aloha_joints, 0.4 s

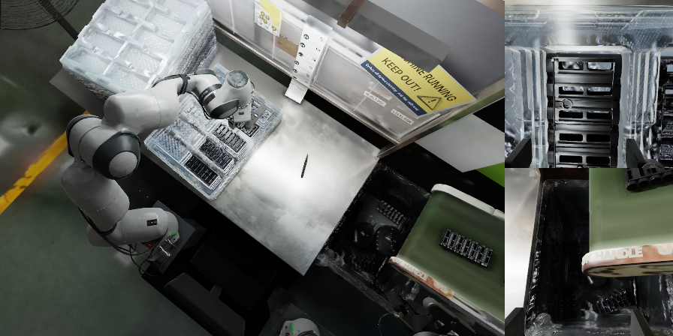R joints -3 -64 -9 -162 -6 127 -6, 350 -449 397, 50 -1 -87, -2 -100 0, 89. L joints 45 28 -49 -116 29 132 71, 598 371 137, 2 1 -100, -100 5 -2, 81. Camera 245 58 1243, 18 12 -98, 59 -81 0
[0.783, 0.481, -0.860, -2.028, 0.512, 2.308, 1.239, 0.91, -0.044, -1.123, -0.166, -2.830, -0.097, 2.223, -0.108, 1.00]

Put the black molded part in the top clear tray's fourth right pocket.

[0.868, 0.328, -0.969, -1.956, 0.316, 2.120, 1.373, 1.00, -0.044, -1.123, -0.166, -2.830, -0.097, 2.223, -0.108, 1.00]
